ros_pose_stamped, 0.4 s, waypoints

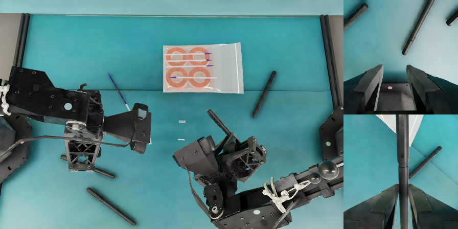R -7 -121 117, 81 -17 -55, 30 -70 65, 9. L -17 184 148, 1 17 -98, -100 1 -1, 24. Camera -167 7 801, 30 0 -95, 1 -100 0
right_pose: {position: {x: -0.0067, y: -0.1205, z: 0.1172}, orientation: {x: 0.829, y: 0.299, z: 0.401, w: 0.249}}
right_gripper: {position: 0.0087}
left_pose: {position: {x: -0.0166, y: 0.1845, z: 0.1482}, orientation: {x: -0.700, y: 0.708, z: 0.059, w: 0.064}}
left_gripper: {position: 0.0244}

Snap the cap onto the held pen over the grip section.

right_pose: {position: {x: 0.0019, y: -0.1513, z: 0.1070}, orientation: {x: 0.942, y: 0.060, z: 0.290, w: 0.159}}
right_gripper: {position: 0.0000}
left_pose: {position: {x: -0.0166, y: 0.1864, z: 0.1461}, orientation: {x: -0.699, y: 0.709, z: 0.067, w: 0.072}}
left_gripper: {position: 0.0263}
